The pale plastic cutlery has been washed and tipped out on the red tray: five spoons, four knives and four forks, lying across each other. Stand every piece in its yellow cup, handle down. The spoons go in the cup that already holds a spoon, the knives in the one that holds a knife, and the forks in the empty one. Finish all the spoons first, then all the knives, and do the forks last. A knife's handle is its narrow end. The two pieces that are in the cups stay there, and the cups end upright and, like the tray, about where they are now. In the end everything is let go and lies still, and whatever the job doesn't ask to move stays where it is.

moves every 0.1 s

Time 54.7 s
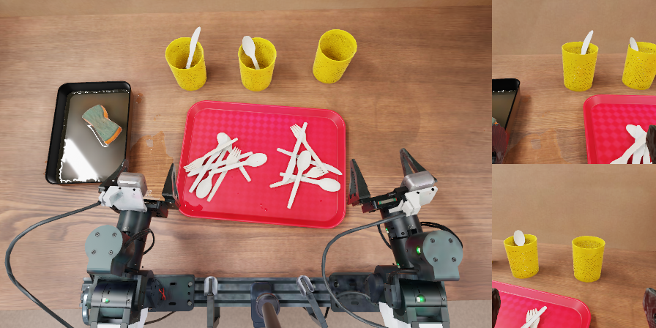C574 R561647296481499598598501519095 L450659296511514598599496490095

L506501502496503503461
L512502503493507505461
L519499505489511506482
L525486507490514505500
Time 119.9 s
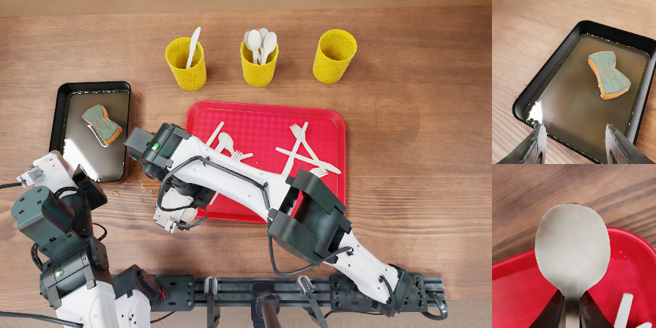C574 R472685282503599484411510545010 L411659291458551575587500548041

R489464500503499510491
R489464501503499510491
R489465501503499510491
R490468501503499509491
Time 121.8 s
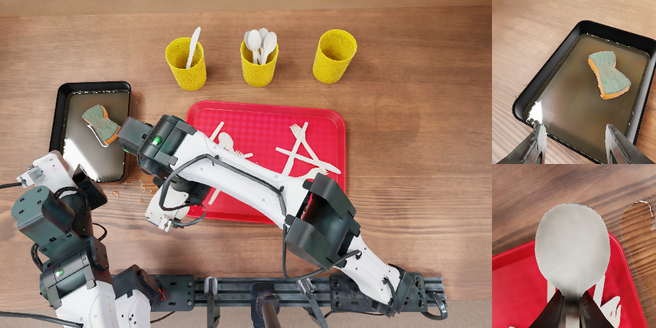C574 R469675282494599486411501545010 L411659291458551575587500548041

R508498517496516501491
R512494523494522502491
R513489528494527504491
R512485528494529505491
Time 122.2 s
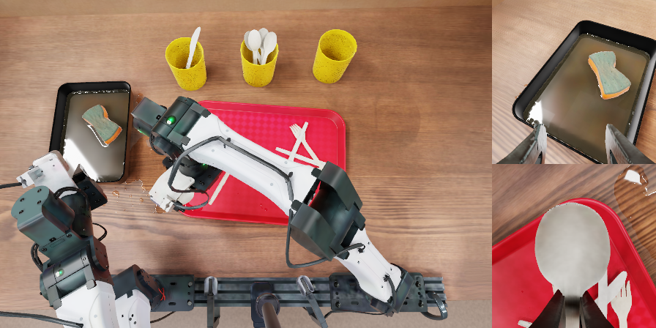C574 R472674290490598484421503562010 L411659291458551575587500548041

R511482525494529506491
R510478525494529507491
R510474525495529509491
R509471526496529510491
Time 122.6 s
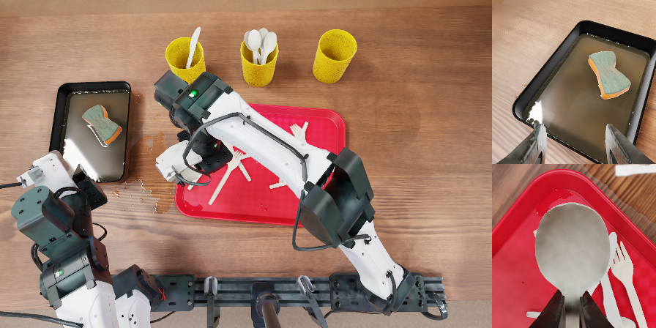C574 R476672299482597482441503581010 L411659291458551575587500548041

R510470525497529510491
R511472524497529509491
R513475524496530509491
R513476524496530509491
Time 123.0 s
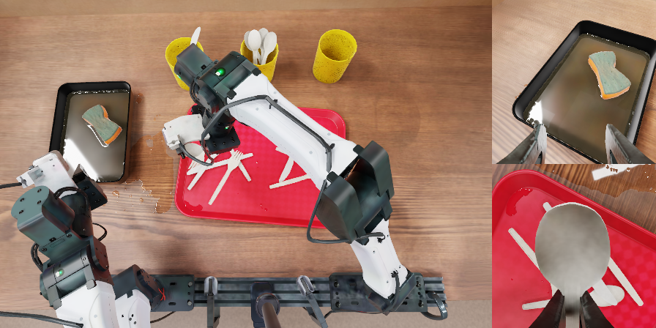C574 R478667308469594488465501594010 L411659291458551575587500548041

R514475524496530509491
R513474524497529509491
R513474524498529509491
R514474524498529509491
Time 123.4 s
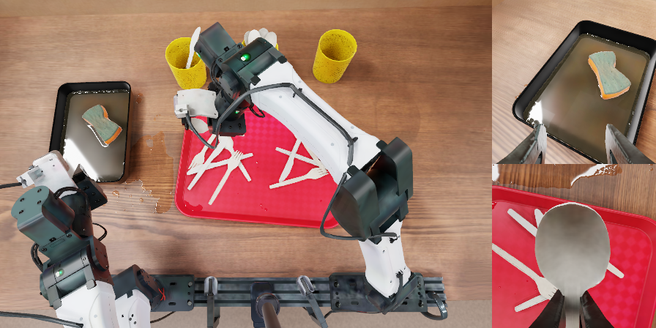C574 R481662318460592497492500600010 L411659291458551575587500548041

R515475524498530509491
R515475524499530509491
R516475524500530509491
R517475525500530509491
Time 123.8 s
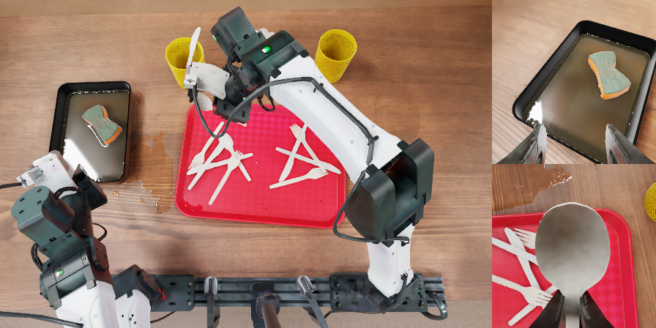C574 R484657326453588510519499598010 L411659291458551575587500548041

R519476526501531508491
R520477528501531507491
R520477527502531506491
R521477528503531506491
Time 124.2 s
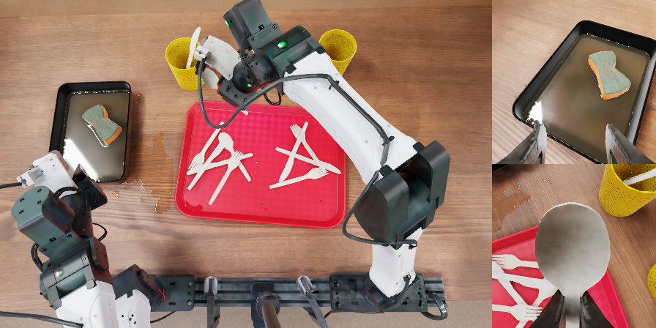C574 R487653335452584524545500589010 L411659291458551575587500548041

R522476529504532506491
R523476529504532507491
R524476530505532506491
R525477530505532506491
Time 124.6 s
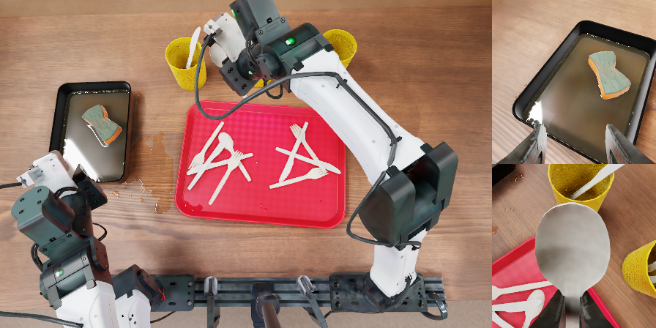C574 R490649344456581539567500574010 L411659291458551575587500548041

R524477530507533505491
R524476532508533506491
R524477533509533505491
R524478534509533505491
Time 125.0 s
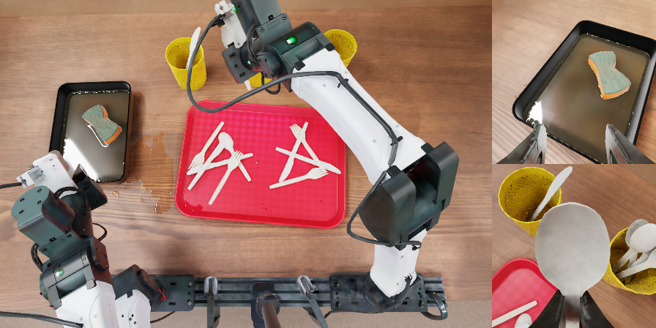C574 R495646352467577554585499553010 L411659291458551575587500548041

R524480536510533505491
R523487538510533504491
R523496537509533503491
R523499537508533502491
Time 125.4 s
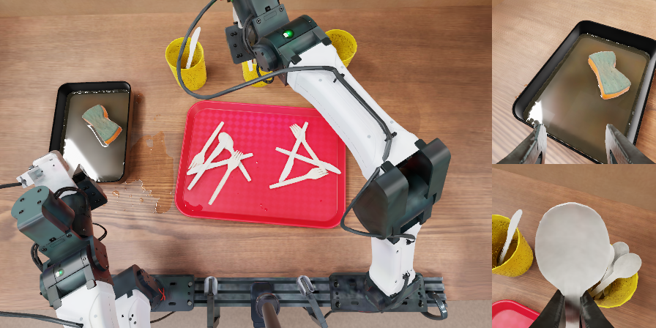C574 R499642362482571568596498528010 L411659291458551575587500548041

R523499535508532502491
R524498534509530501491
R523503530507524501491
R522509527505518500491
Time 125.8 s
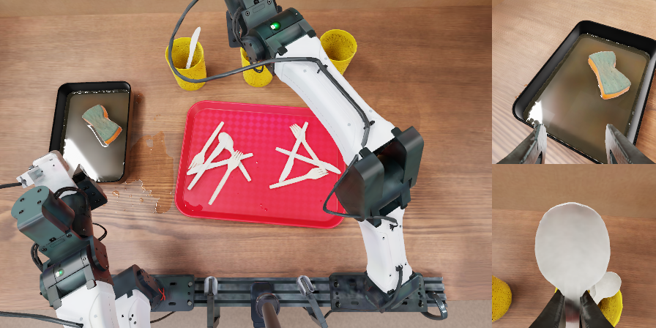C574 R502643370496567574600498507010 L411659291458551575587500548041

R519516521502513500491
R518521517500510500491
R514525512499507500491
R511527510498506501491
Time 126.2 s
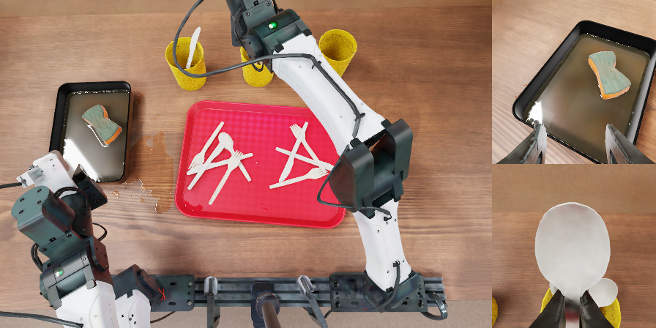C574 R505649375502567574600497500010 L411659291458551575587500548041

R510534506496505500491
R510543505494505500491
R509537504494504500491
R508534503495504500491
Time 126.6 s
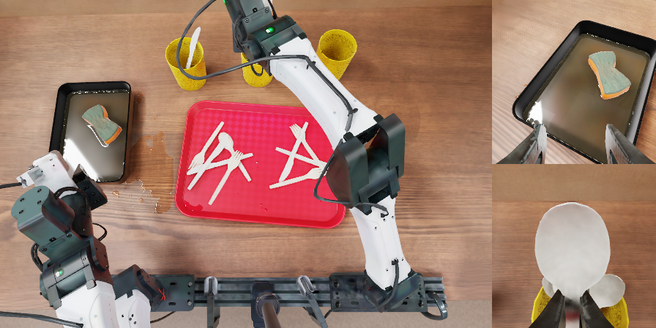C574 R505658375503570571600497499010 L411659291458551575587500548041

R508529503496504501491
R508529503496504501491
R509530503496504501491
R509528503496503500491
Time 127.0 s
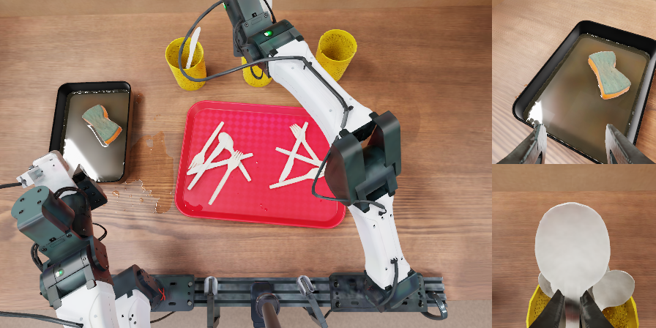C574 R505663376503572569600497499010 L411659291458551575587500548041

R509525502496503500491
R508523502497503500491
R508520502497504500491
R508520502497504500491
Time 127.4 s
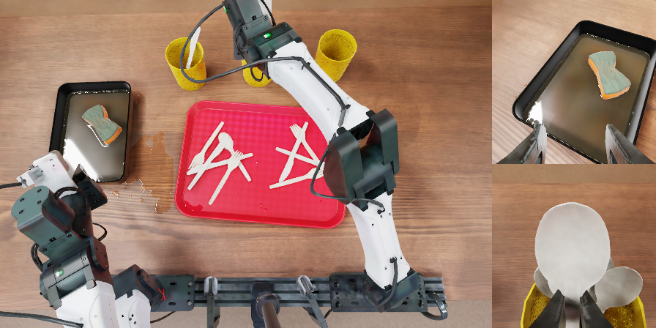C574 R505666376503574567600497499010 L411659291458551575587500548041

R509520503497504500491
R508517503498503500491
R509513502499503500491
R509512502499504500491
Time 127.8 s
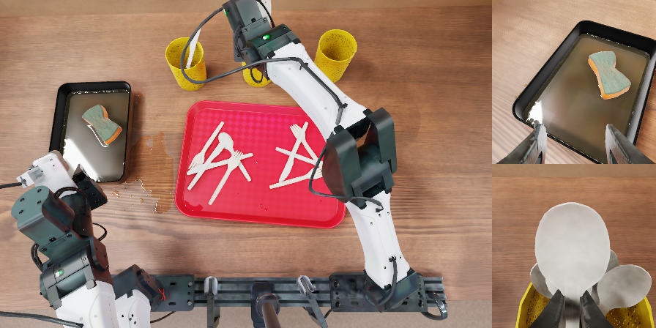C574 R505668376503575566600497499010 L411659291458551575587500548041

R509511502499504500491
R509510502499504500491
R509510502499503500491
R509510502499503500491
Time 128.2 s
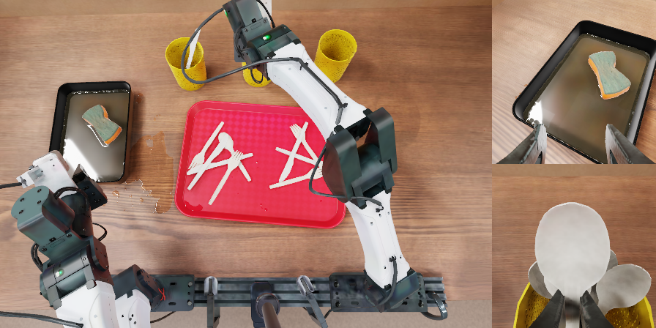C574 R505669376503575566600498499010 L411659291458551575587500548041

R508510502499503500491
R505506501
R502504501500501500529
R501503500500501500529
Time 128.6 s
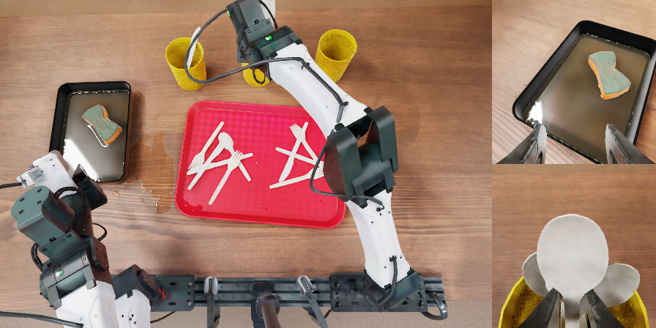C574 R507671376504575566600498496028 L411659291458551575587500548041

R501502500500500499520
hold
hold
hold
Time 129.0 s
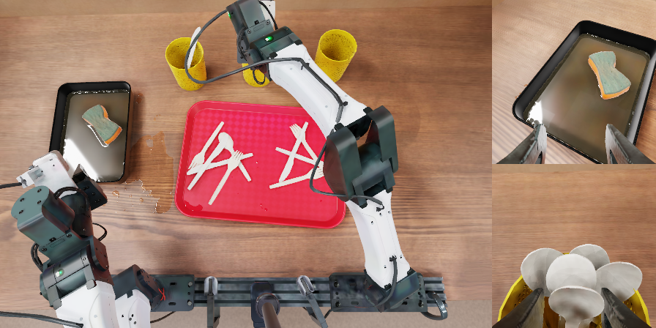C574 R507671376504575566600498496038 L411659291458551575587500548041

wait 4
R500496498
R500491495
R499484492
R499476488
R497465485
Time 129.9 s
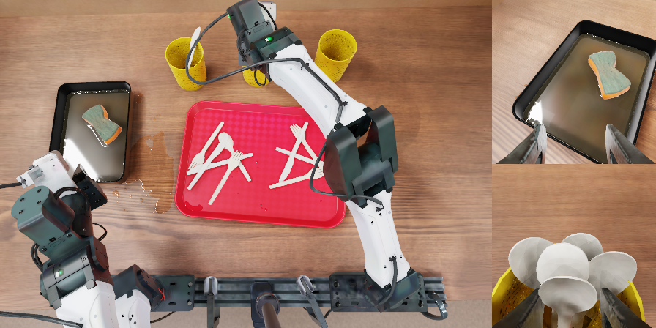C574 R509673374507577563600495496038 L411659291458551575587500548041

R496455482502499502500
R492449476501497503500
R487447472500495505500
R483455466496492506500
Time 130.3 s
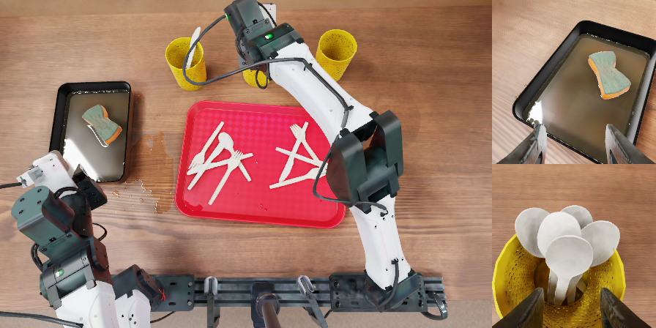C574 R509668368508581558600492498038 L411659291458551575587500548041

R480467461492489506500
R477476457489487506500
R475480455488486506500
R475482454487485505500
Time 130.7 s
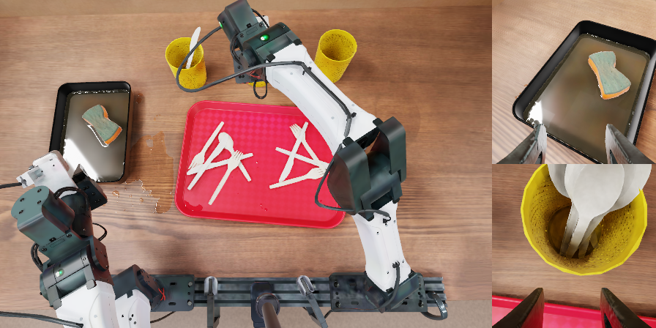C574 R505669355503589545599492509038 L411659291458551575587500548041

R475481454487484505500
R475480454487484505500
R474478455488484505500
R473476456488484505500
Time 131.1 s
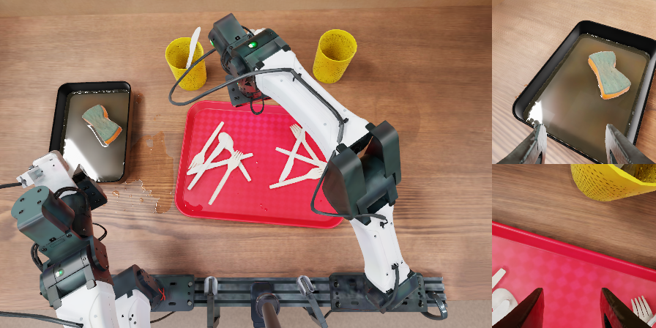C574 R502673342502596527597491521038 L411659291458551575587500548041

R472475458489485505500
R471478460489485505500
R472486459488485503500
R474494461487486502500
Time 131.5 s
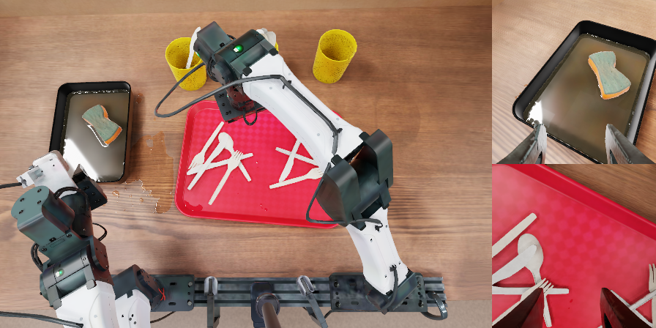C574 R496669328502599512593494537038 L411659291458551575587500548041

R477501465488487501500
R481501473490490502500
R483501479493492503500
R485500484495494504500
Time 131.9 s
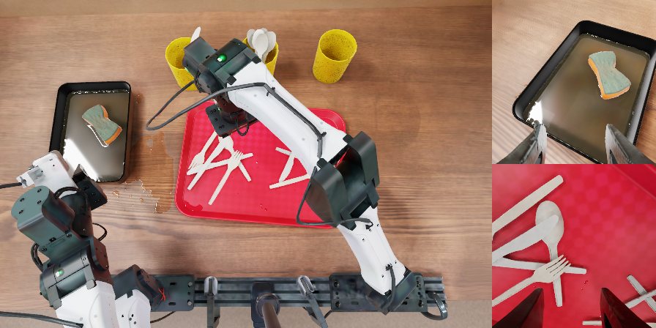C574 R493672321504600502589496545038 L411659291458551575587500548041

R487501485496495503500
R490503484495495502500
R492505486495496501500
R492506488496497502500
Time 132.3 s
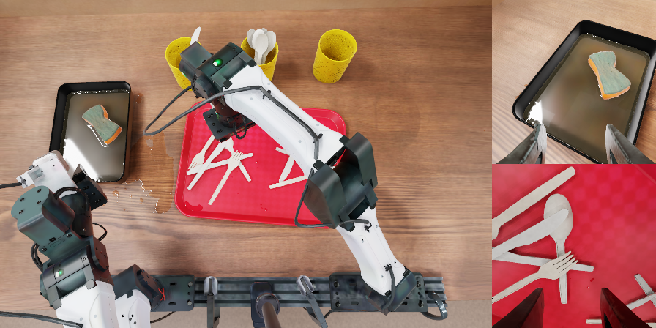C574 R492673319504600501588496548038 L411659291458551575587500548041

R493507490497498502500
R493507490497498502500
R492503490497498502500
R492500491498498503500
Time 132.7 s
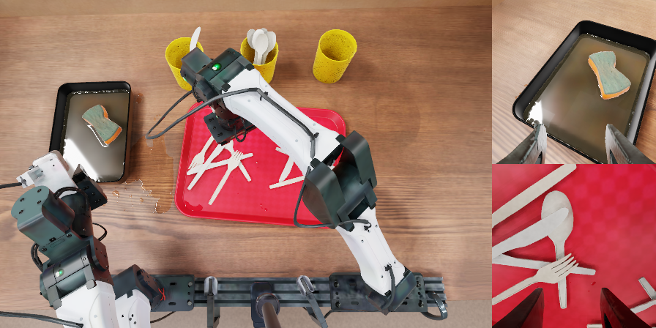C574 R492677318505600499588496548038 L411659291458551575587500548041

R492498492498498503500
R493497491498498503500
R492495492498498503500
R492495492498498503500
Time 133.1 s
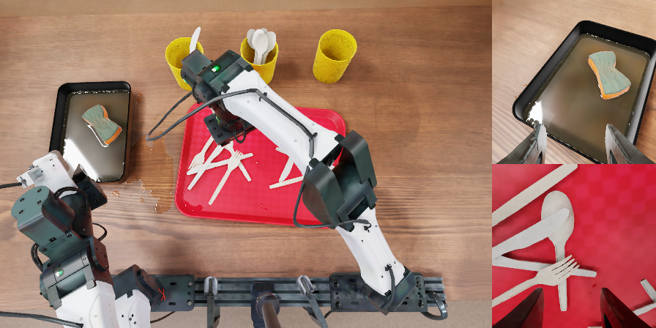C574 R492678318505600499588496548038 L411659291458551575587500548041

R492494492498498503500
R493494493498498503500
R495494496
R497494499
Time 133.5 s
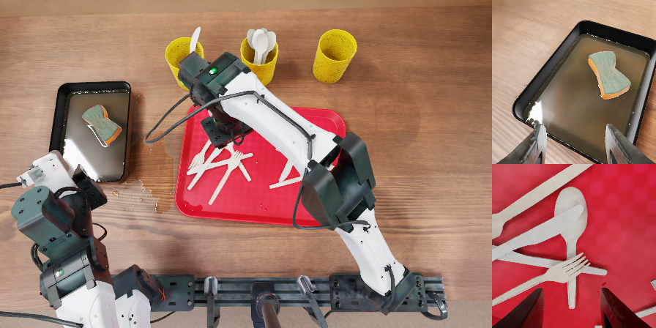C574 R490678316503600497587499550038 L411659291458551575587500548041

R498494501
R499494502
R499495502
R500497501
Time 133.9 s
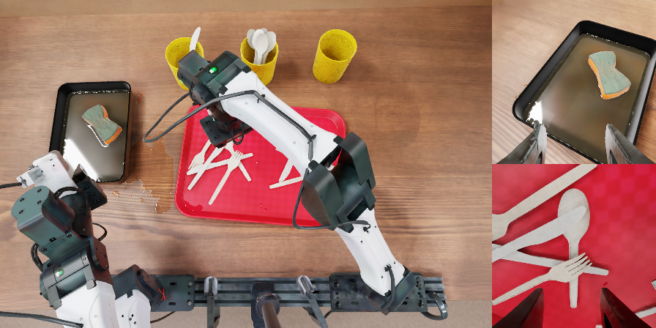C574 R490677316502600497587500550038 L411659291458551575587500548041

R500498501
R501498501
R500498501
hold
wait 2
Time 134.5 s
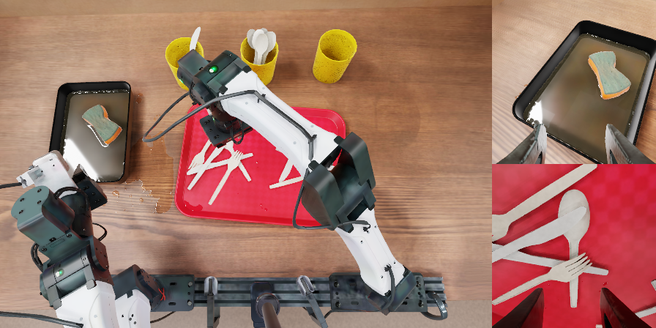C574 R490677316502600497587500550038 L411659291458551575587500548041

hold
R498506505501501500515
R495513509501501500515
R492523514500501499507
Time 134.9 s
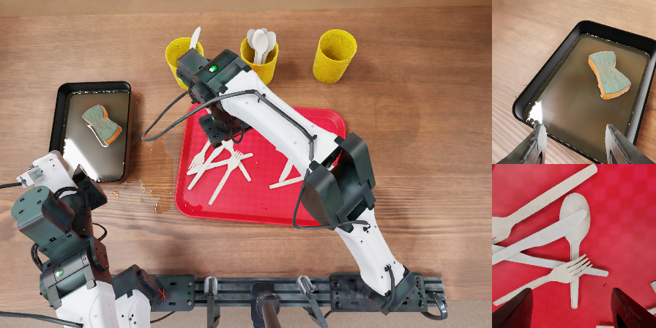C574 R488676317500600499587500550052 L411659291458551575587500548041

R490536518
R493546516498501497500
R495547513498501497500
R498539510
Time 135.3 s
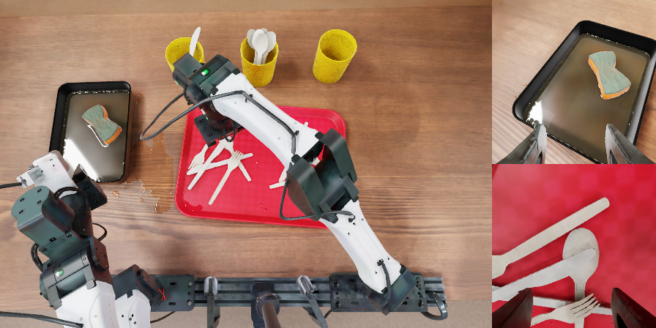C574 R485687321501600498587500550052 L411659291458551575587500548041

R500533508
R503530504
R507532500497501497500
R510533497496501496500
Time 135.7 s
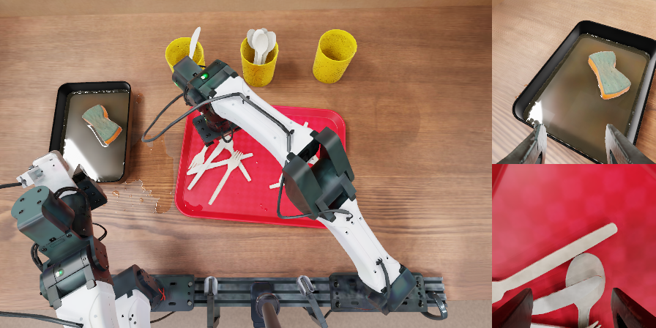C574 R483691323499600500587501550052 L411659291458551575587500548041

R509530497496501496500
R510526498496501496500
R509523498497501496500
R509523498497501496500
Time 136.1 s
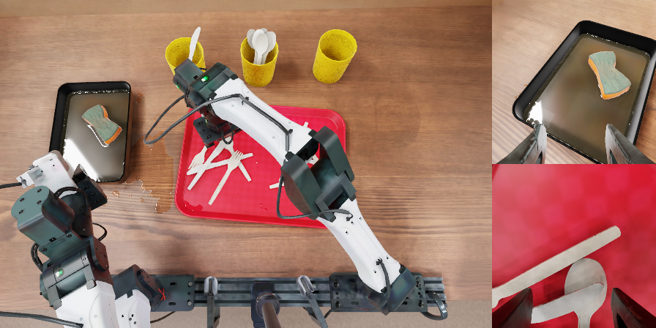C574 R483692323499600500587501550052 L411659291458551575587500548041

R509523498497501496500
R509521498497501496500
R509521498497501496500
R508518499497501497500
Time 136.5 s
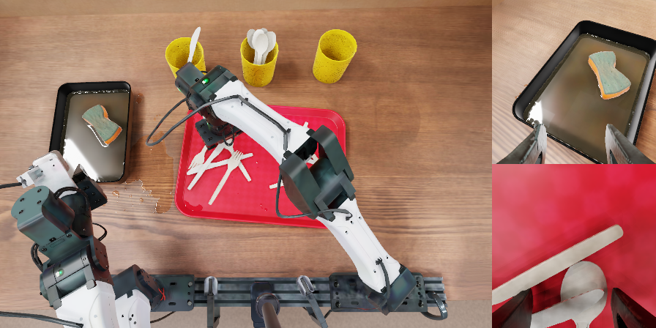C574 R484695323501600498587500550052 L411659291458551575587500548041

R506512500498501498500
R503505500
R502504500
R502504500499500499460
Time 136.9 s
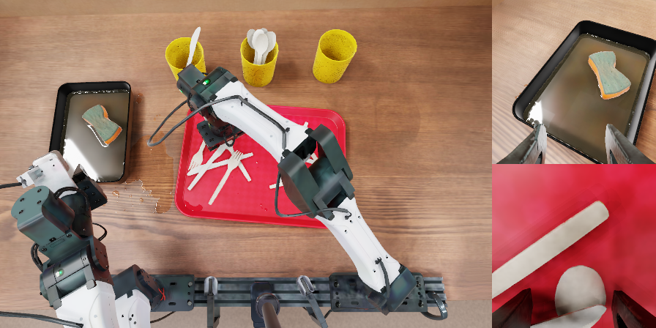C574 R485697323502600498587499549042 L411659291458551575587500548041

R502504500499500499460
R500504498499500500469
R499504497499500500471
R499504497499500500471
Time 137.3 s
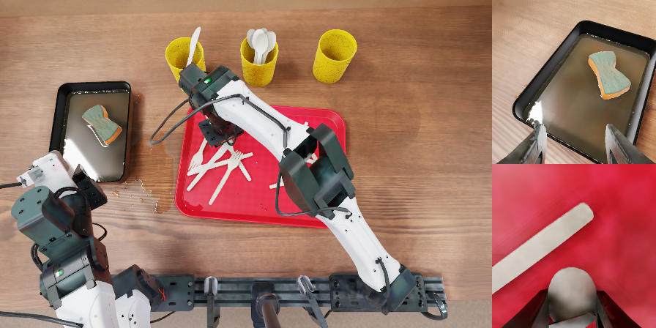C574 R486697323502600498587499549030 L411659291458551575587500548041

R499504497499500500471
R496500500
R493496504
R493491510501500501490
R494487515503500502490
R503484518505500503490
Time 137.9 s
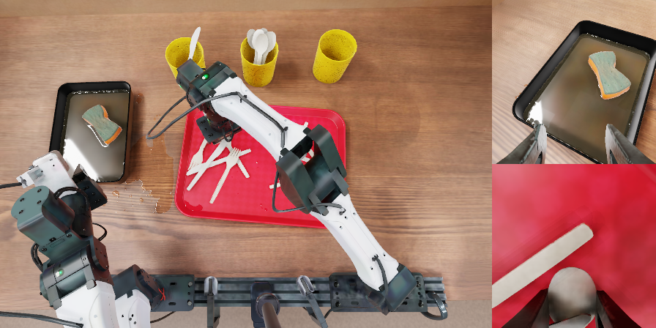C574 R485697326502600498587499549030 L411659291458551575587500548041

R511481521507499505490
R518478523507499505490
R523476524508499504490
R525472525509499503490
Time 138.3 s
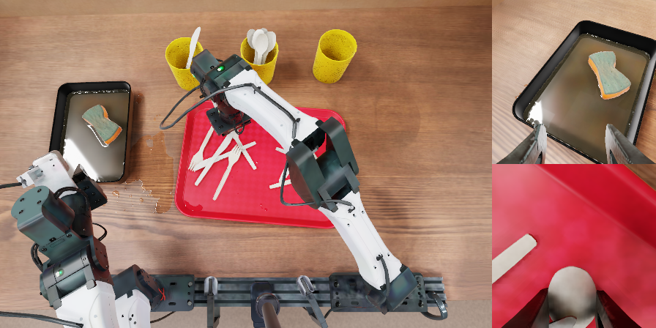C574 R490697332498600501588501548030 L411659291458551575587500548041

R523469523509499503490
R514469517508498503490
R510460515509498504490
R509452513510498504490
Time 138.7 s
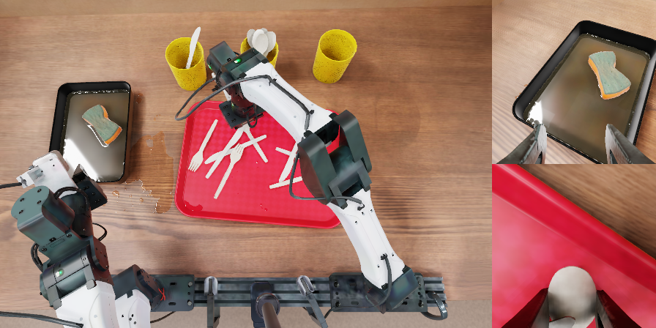C574 R497696335498600502588501548030 L411659291458551575587500548041

R507445512510498505490
R504440513511499505490
R501448510510499505490
R497456508509499504490
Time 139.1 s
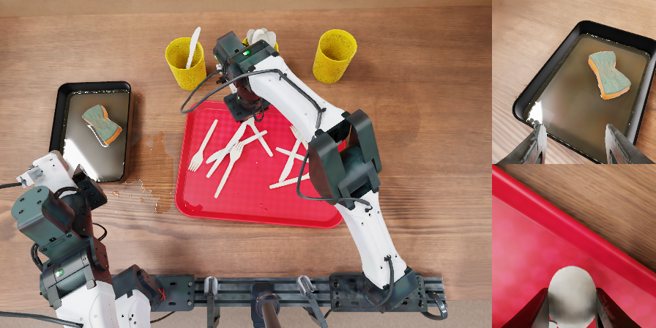C574 R499691338496600505588501548030 L411659291458551575587500548041

R496460506508499504490
R496461506508499504490
R496461506508499504490
R497461505507499504490
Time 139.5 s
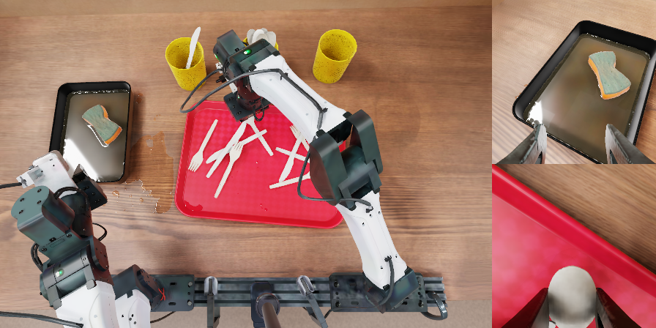C574 R499689338496600507587501549030 L411659291458551575587500548041

R496464506507500504490
R496473506506500503490
R497486504504500502490
R499497501
